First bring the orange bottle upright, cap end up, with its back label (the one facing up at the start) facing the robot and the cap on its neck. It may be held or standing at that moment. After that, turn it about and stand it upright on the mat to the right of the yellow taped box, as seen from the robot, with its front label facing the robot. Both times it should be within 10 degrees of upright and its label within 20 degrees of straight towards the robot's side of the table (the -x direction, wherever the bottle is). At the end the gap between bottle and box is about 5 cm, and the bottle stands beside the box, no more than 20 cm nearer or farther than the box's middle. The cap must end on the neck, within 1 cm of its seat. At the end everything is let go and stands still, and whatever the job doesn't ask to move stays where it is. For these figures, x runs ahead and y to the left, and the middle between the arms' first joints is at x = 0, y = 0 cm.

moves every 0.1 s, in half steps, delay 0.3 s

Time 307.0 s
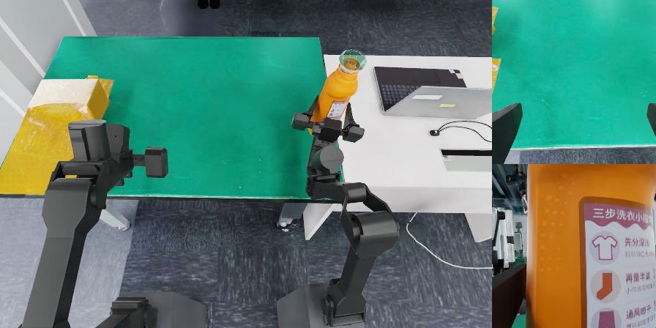C562 R563653381523466591597505478079 L442647339505566575600501492086

R379436404516438513490 L591424460511546501500
R385436398514438512490 L590424455512548499500
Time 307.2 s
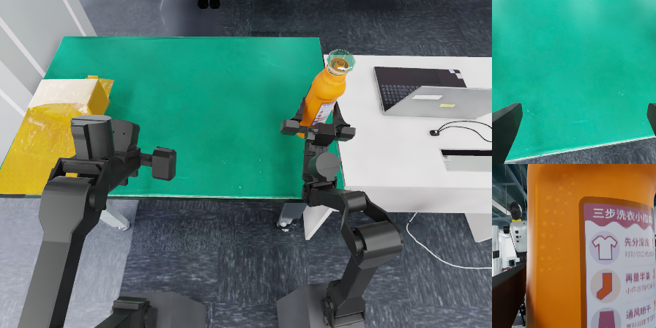C562 R550647375507461592599510497079 L450640336516564575597502477086

R394438389512436511490 L587424451512548499500
R399436383512434511490 L586422446512546499500
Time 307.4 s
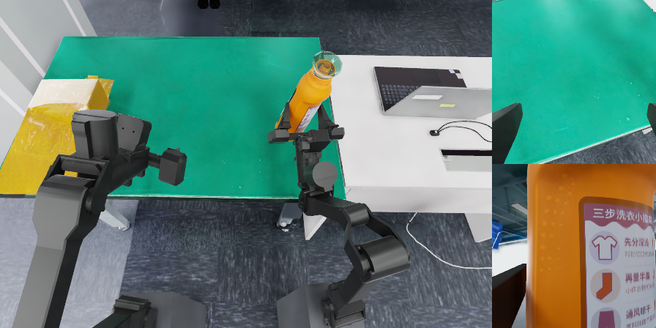C562 R541642369494457590598514513079 L458634334525562574594502466086

R409440374510434510490 L581422441512546499500
R416440369509434509490 L576422439513546498500
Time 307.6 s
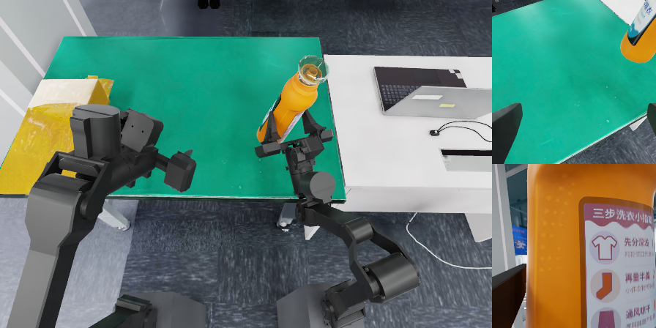C562 R529636360477453585592517535079 L467626330537559571587504451086

R434446374507440508490 L566430440513544498500
R445450382506444506490 L558436443513540498500
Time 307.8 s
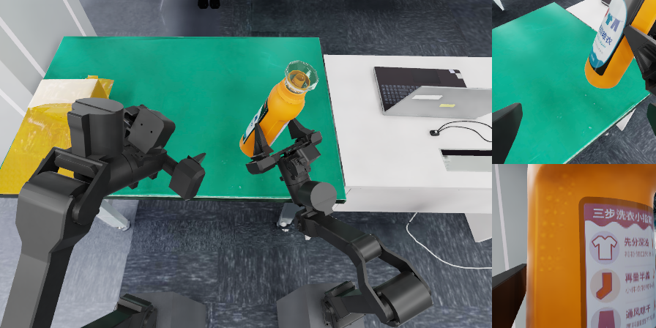C562 R516629345457448573578519560079 L478616323552556565575506435086

R465464413504460505490 L541456456507528499500
R478474436504470502490 L526468469505518498500
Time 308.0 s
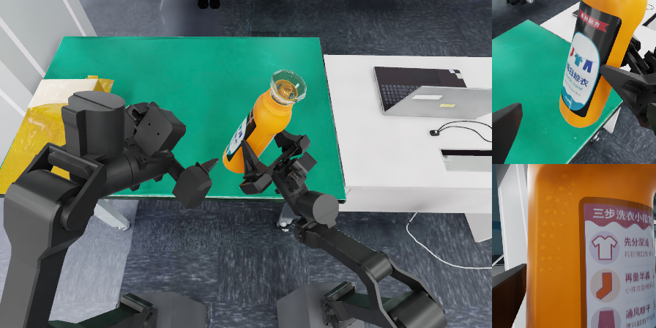C562 R507623333443445561562520576079 L485608317562552558564509424086

R491486466502486501490 L513486484503510499500
R498490483502494501490 L506494494
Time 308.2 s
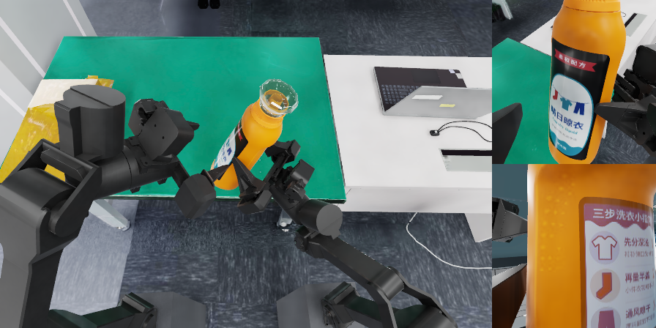C562 R502619322434443549547520586079 L491602312570549552554511416086

R501492494
R501494498
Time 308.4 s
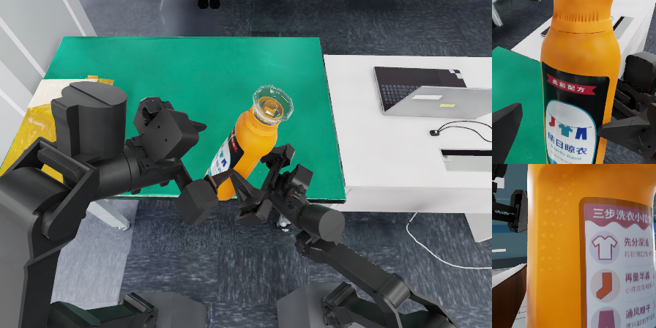C562 R500617317431442543539520590079 L493600309573548549549512414086

R502492496
R502492496
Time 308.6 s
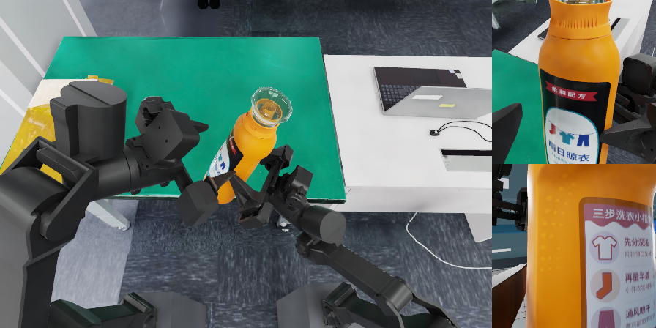C562 R500617316430442542538520590079 L493599309573548548548512413086

R501494498
R502492496
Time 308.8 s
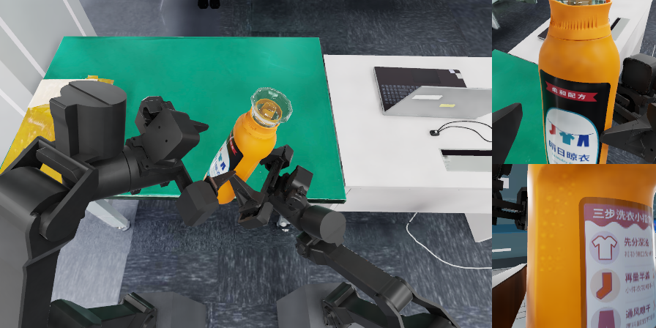C562 R500617316430442542538520591078 L494599309573548548548512413086

R502492496
R501494498
R502492496
R502494496
R502492496
R501494498
R501496498
R501494498
R502492496
R502492496 L504502502
R503494499 L506502506
R504492497 L518506514
R501494498 L524510524
R501494498 L529516527502498501500
